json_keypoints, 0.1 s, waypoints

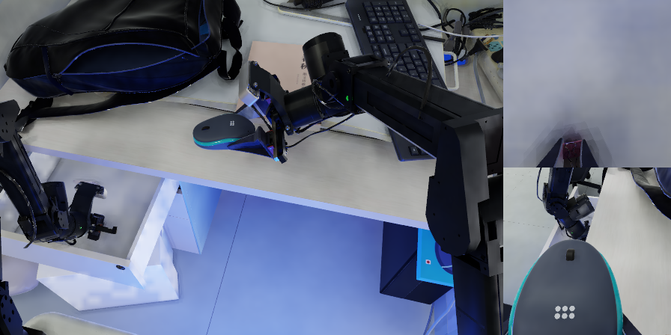R 386 78 420, -21 87 -45, 97 23 -3, 62. L 327 435 31, 48 -4 -88, -3 -100 3, 14. Camera -25 -39 935, 55 12 -83, 22 -98 0
{"right": {"points": [411.7, -25.6, 474.4, 346.3, 69.0, 421.0, 426.1, 87.5, 418.9]}, "left": {"points": [269.3, 439.5, 135.6, 326.5, 417.5, 31.0, 327.5, 452.0, 30.0]}}

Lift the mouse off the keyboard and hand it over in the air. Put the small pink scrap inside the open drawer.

{"right": {"points": [410.1, -25.4, 476.3, 363.9, 74.5, 424.2, 403.3, 84.0, 423.4]}, "left": {"points": [274.6, 442.4, 137.0, 335.3, 431.2, 33.6, 335.7, 451.2, 33.6]}}
